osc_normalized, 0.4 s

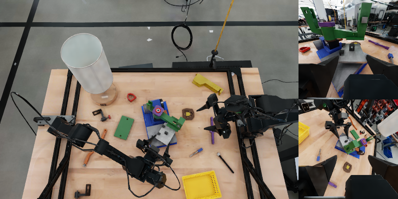R 5 -199 214, 2 75 -66, 77 41 49, 79. L -57 -29 70, 82 -51 -26, -53 -85 -1, 68. Camera -271 15 1049, 40 1 -92, 1 -100 -1

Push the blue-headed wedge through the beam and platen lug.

[0.000, 0.000, 0.000, 0.000, 0.000, 0.000, -0.98, 0.028, -0.028, -0.017, -0.003, 0.000, 0.011, 0.32]
